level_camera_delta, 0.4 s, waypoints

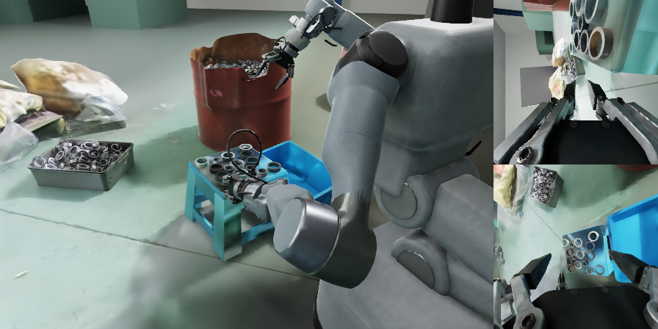R 70 347 1184, -58 82 -3, 75 55 37, 101. L -91 572 867, -57 31 76, 18 95 -25, 20. Camera 878, 0 50 86, 100 0 0

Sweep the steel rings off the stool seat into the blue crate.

R505508505499501498501 L500500500500500500500
